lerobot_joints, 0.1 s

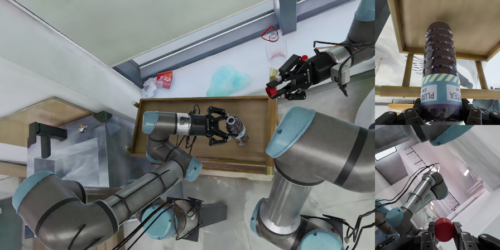R joints 68 -60 79 -1 -56 -66, 420 -127 644, -52 81 27, 60 12 79, 30. L joints 63 -91 144 -183 -133 36, 360 16 453, 10 -82 -56, 99 16 -5, 60. Camera 139 -187 1347, 23 39 -89, 11 -92 -37
{"right_j1.pos": 68.0, "right_j2.pos": -59.7, "right_j3.pos": 79.3, "right_j4.pos": -0.6, "right_j5.pos": -56.4, "right_j6.pos": -65.8, "right_grip.pos": 34, "left_j1.pos": 62.6, "left_j2.pos": -90.7, "left_j3.pos": 143.8, "left_j4.pos": -183.3, "left_j5.pos": -133.2, "left_j6.pos": 35.9, "left_grip.pos": 68}

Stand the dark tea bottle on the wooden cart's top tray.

{"right_j1.pos": 68.0, "right_j2.pos": -59.7, "right_j3.pos": 79.3, "right_j4.pos": -0.6, "right_j5.pos": -56.4, "right_j6.pos": -65.8, "right_grip.pos": 0, "left_j1.pos": 62.6, "left_j2.pos": -90.0, "left_j3.pos": 144.1, "left_j4.pos": -184.3, "left_j5.pos": -133.1, "left_j6.pos": 35.8, "left_grip.pos": 24}
